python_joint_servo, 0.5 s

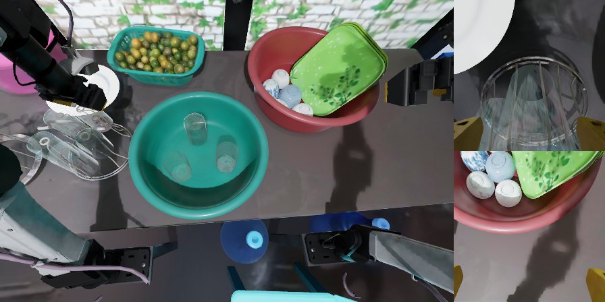R joints -13 77 98 -83 -5 -12, 280 -358 309, 48 -1 -88, 1 -100 2, 94. L joints 9 119 113 -83 1 23, 401 369 147, 4 -1 -100, -25 -97 0, 70. Camera 65 29 570, 39 -7 -92, -7 -100 4
right.servo_j([-0.219, 1.352, 1.711, -1.442, -0.088, -0.210])
right.gripper.move(0.094)
left.servo_j([0.155, 2.076, 1.977, -1.441, 0.024, 0.409])
left.gripper.move(0.070)

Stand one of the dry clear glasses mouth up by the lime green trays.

left.servo_j([0.155, 2.050, 1.937, -1.424, 0.025, 0.405])
left.gripper.move(0.069)
